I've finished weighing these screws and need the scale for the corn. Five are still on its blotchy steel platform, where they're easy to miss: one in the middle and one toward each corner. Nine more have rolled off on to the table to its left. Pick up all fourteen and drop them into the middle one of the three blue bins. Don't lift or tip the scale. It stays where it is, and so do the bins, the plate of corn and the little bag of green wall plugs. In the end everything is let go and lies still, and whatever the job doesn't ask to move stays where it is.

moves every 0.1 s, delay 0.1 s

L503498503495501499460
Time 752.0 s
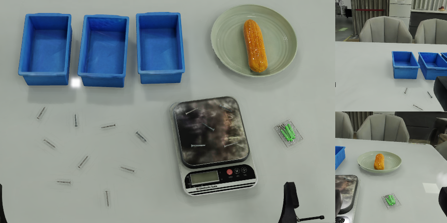C565 R570674299496516599600492506098 L427669297501504600600500499098

L506495505490503497460
L510491510484504495471
L513482513482505493490
L517479519479505491500
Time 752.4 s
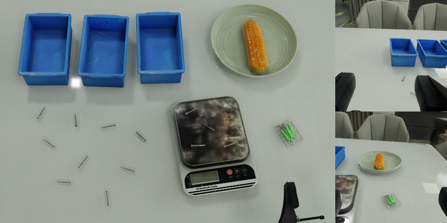C565 R570674299496516599600492506098 L429671299505522597600498496056

L519481523476505491500
L522486529473504491500
L524489533471503491500
L526496537469501493500
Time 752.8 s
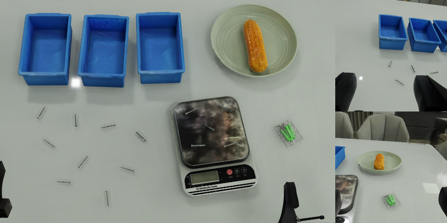C565 R570674299496516599600492506098 L435668307513551585599486493056

L526501539468501495500
L528510540467499497500
L530516539467499499500
L531524536468497500500
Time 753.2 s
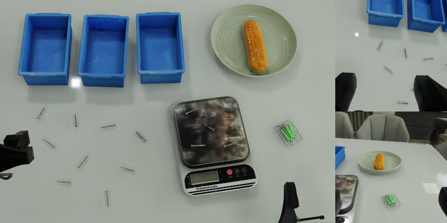C565 R570674299496516599600492506098 L444675321515581557598482500056

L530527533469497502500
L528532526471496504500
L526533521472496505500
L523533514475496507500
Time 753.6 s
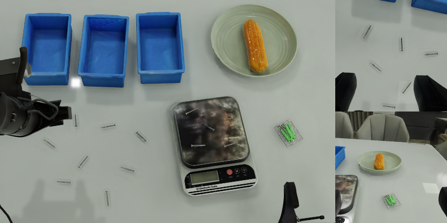C565 R570674299496516599600492506098 L453689332510596526599487509056

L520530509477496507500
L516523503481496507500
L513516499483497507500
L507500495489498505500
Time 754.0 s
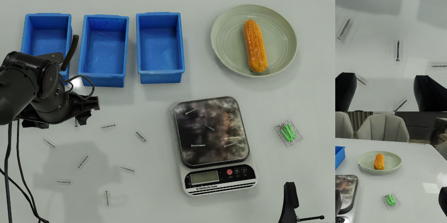C565 R570674299496516599600492506098 L460705338503600505599497514056

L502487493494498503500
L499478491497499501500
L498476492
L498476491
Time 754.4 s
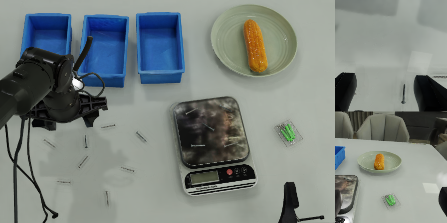C565 R570674299496516599600492506098 L461708338501600501599499514056

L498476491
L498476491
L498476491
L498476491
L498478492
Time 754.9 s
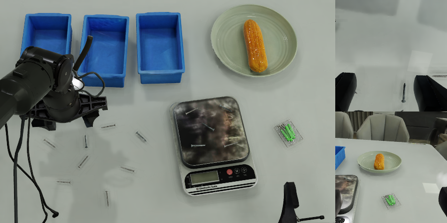C565 R570674299496516599600492506098 L460707338501600500599499514056

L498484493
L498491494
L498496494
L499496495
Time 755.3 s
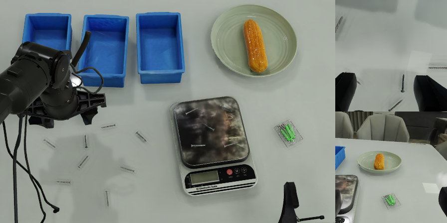C565 R570674299496516599600492506098 L460703337501600500599499514056

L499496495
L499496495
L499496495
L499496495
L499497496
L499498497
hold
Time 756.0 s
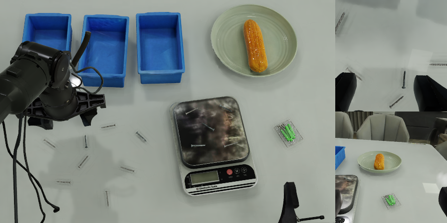C565 R570674299496516599600492506098 L460703336501600499599500515056

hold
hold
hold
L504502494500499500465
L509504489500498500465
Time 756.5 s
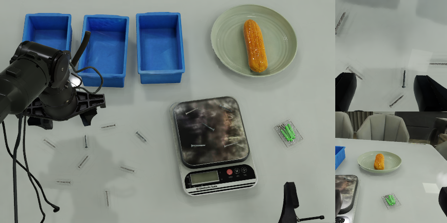C565 R570674299496516599600492506098 L460702336501600499599499515042

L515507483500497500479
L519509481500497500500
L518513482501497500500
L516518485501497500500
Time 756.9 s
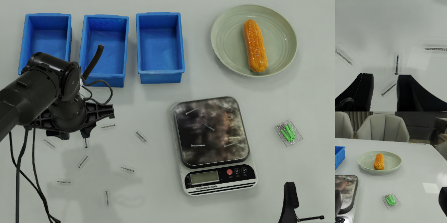C565 R570674299496516599600492506098 L466704329500600498598501518021

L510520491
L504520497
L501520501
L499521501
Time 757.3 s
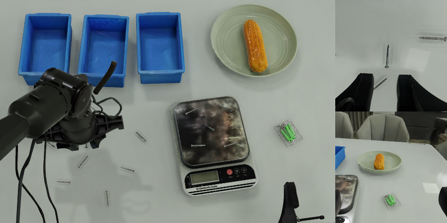C565 R570674299496516599600492506098 L468708327500600499598500520021

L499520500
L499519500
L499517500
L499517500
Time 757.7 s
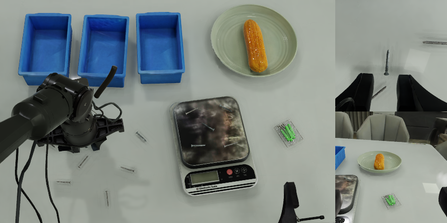C565 R570674299496516599600492506098 L468712327500600499598500520021

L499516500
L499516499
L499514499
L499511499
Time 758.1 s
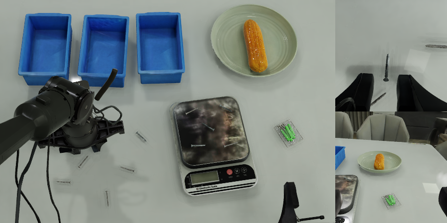C565 R570674299496516599600492506098 L468714327500600500598500520021

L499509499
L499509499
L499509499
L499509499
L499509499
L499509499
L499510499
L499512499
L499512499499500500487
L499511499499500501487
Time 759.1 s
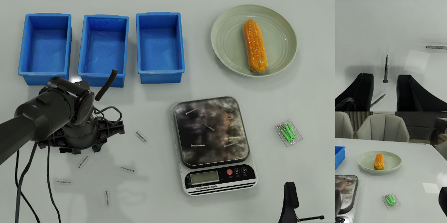C565 R570674299496516599600492506098 L469714328501600501598499520014

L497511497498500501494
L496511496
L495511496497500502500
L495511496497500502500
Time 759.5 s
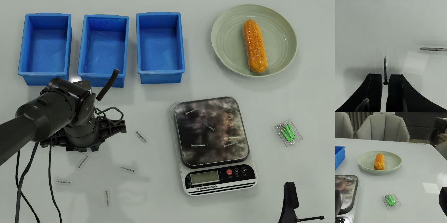C565 R570674299496516599600492506098 L469714328502600502598498520005

L495511496497500502500
L496511496498500502496
L496511496
L495511496497500502500
L495511496497500502500
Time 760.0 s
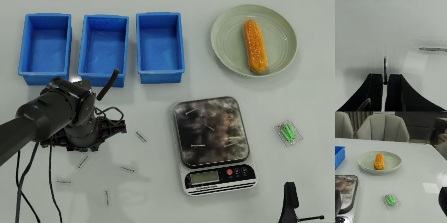C565 R570674299496516599600492506098 L470714328502600502598498520003

L495511496497500502500
L495502496497500502498
L495492496497500502498
L495483497
L496475498
L498479501
L498488501
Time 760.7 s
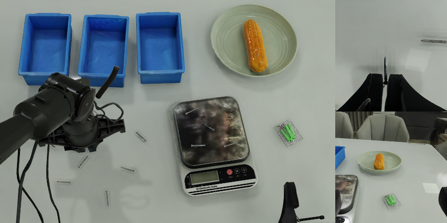C565 R570674299496516599600492506098 L469709327500600499598500519003

L498495501
L498497501
L498497502
L498497502
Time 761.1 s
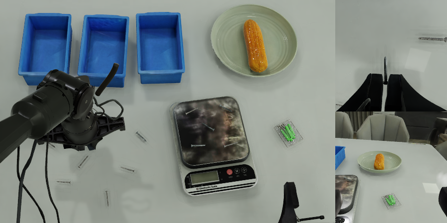C565 R570674299496516599600492506098 L469708327500600499598500519003

L498498502
L498498501
L498498501
L498498502
L498498502
L498498501
L498498501
L498498501
L498498502
L498498501
L498498501
L499498501
L499498501
L499498501
L499498501
L499498501
L499498501
L499498501
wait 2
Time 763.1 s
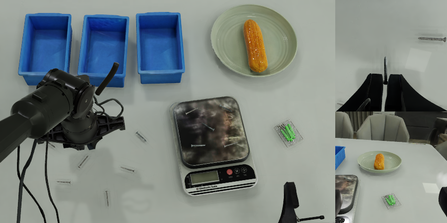C565 R570674299496516599600492506098 L469708327500600499598500519003

hold
L502490511503496498498
L504479522505493496498
L507469538508489494498
L509464548510486493498
L511464558511484492498
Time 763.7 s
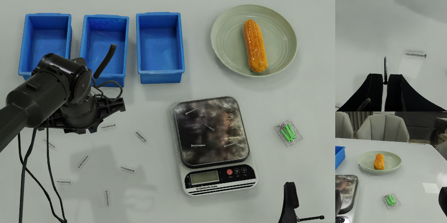C565 R570674299496516599600492506098 L470698338505600508596493528003

L513467564511483492498
L513474569512483491498
L513478571512483490498
L513491569512484490498
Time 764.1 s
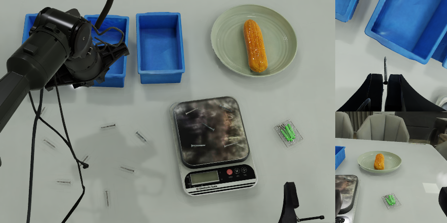C565 R570674299496516599600492506098 L474689360510597522587481545003

L513500566512485490498
L511512551511488491498
L509518540511490491498
L507509527510494493518
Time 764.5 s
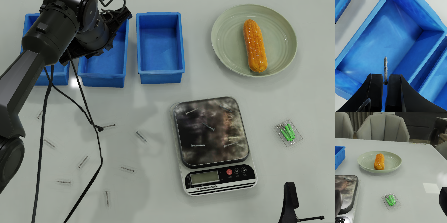C565 R570674299496516599600492506098 L476696376512595529578473556003

L506497519509497495518
L505489512507499496512
L505486510507500497500
L505486510507500497500
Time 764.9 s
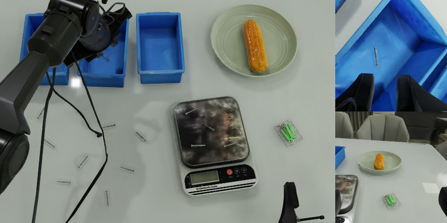C565 R570674299496516599600492506098 L477699378513594531576471558020

L505486510507500497500
L505486510507500497500
L508476502504499496500
L510465494502497496500
L518467471496496497500
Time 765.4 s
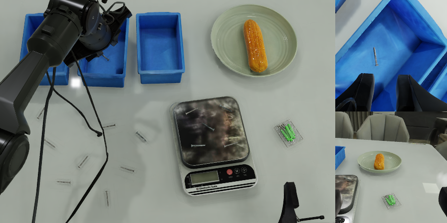C565 R570674299496516599600492506098 L477697378513594531575470559020

L525472450491496498500
L533492432487497500500
L535513423484497503500
L531531425482496506500
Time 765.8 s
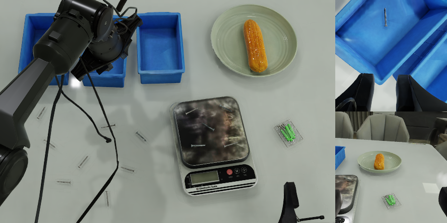C565 R570674299496516599600492506098 L486693359511598519572479567020

L526540429482496508500
L517538444485496508500
L511535456487497508500
L505524475492498506500
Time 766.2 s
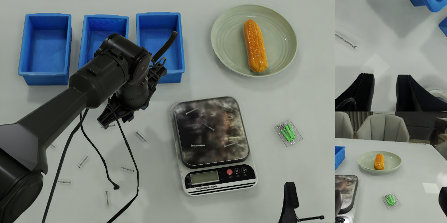C565 R570674299496516599600492506098 L494704341504600504570495572020

L500515486495499504500
L497508491497500503500
L496505493497500503500
L497504493498500502500
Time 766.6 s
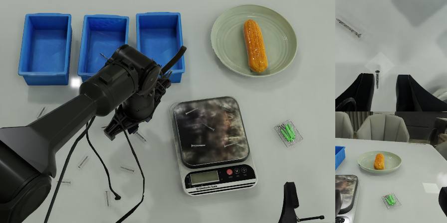C565 R570674299496516599600492506098 L495707339502600501569498573020

L497504493498500502500
L497504493497500502500
L498503494
L498502495
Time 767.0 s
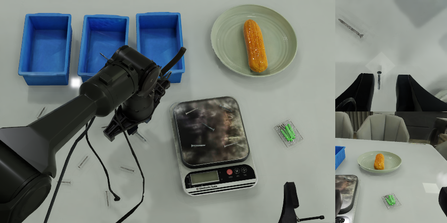C565 R570674299496516599600492506098 L494707338501600501569498573020

L498502495
L498502494
L498502494
L498502495
L498502495
L498502494
L498502494
L498502495
L498503495
L498502495
L498502495
L498503494
L498502495
L498502495
L498503494
L498502494
R498499501496498496460 L498505492498502502500
R496498502492496492460 L497508490498502502500
R494497505487493487462 L497514488497503503500
R493490507486492483481 L498517487497504503500
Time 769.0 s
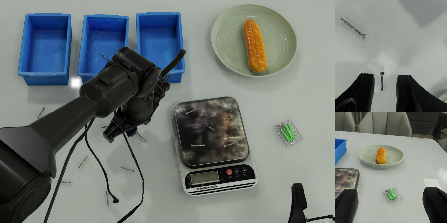C565 R569677299493526596599488510052 L494709337500600499569500573020

R491484510485489479493 L499517490498503502500
R490484512483487477500 L499518492498503502500
R488487515481483475500 L499517494498502502500
R487490518480481474500 L499516495498502502500
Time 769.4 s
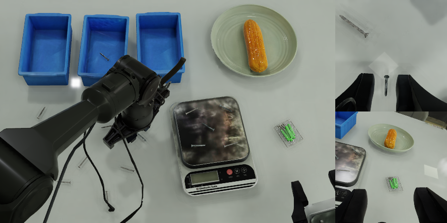C565 R566675302488547587591470529045 L494713336500600499570501572020

R484493521480478474500 L499518494498502502495
R482496523479475474500 L498519494498502502495
R479500524478473476500 L498517493498502502489
R478503524477472476500 L496517492497502503492
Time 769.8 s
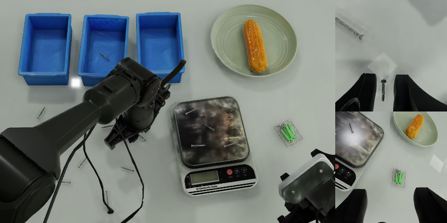C565 R561676308486571569567456560045 L495714337501600501570498572010

R476508523477470477500 L495516490496502503491
R475512522477469478500 L494516489496502504500
R476516520478468480500 L493506489495502504500
R477518518478468481500 L493496489495502504500
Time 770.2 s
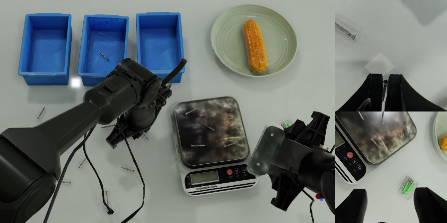C565 R552682316487590542531464588045 L495714337502600502570497572003

R478519514479469483500 L493488489495502504500
R478519511479470485500 L494479490496502504498
R481519506480472487500 L497481493498502502498
R484518502481474489500 L498486495
